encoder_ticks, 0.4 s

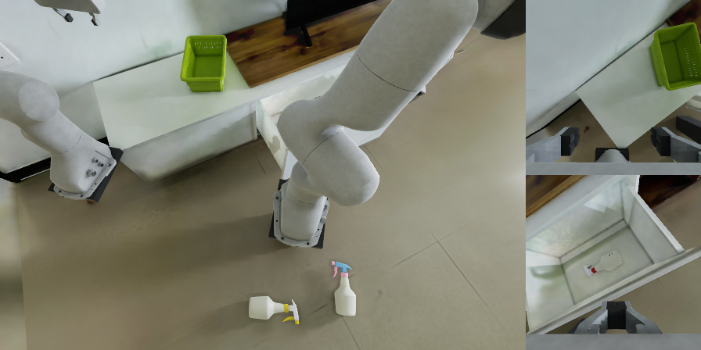R joints -45 21 16 -140 26 159 -19, 423 -602 506, 13 22 -97, 18 -96 -19, 0. L joints 0 -39 -1 -159 -1 120 44, 330 378 751, 1 0 -100, 1 -100 0, 78. Camera -269 -311 1217, 40 9 -91, 20 -98 0
1534,2285,2229,454,2344,3852,1827,0,2046,1609,2036,242,2040,3419,2549,78

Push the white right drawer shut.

1264,2378,2400,473,2461,3920,1294,0,2046,1609,2036,242,2040,3419,2549,78
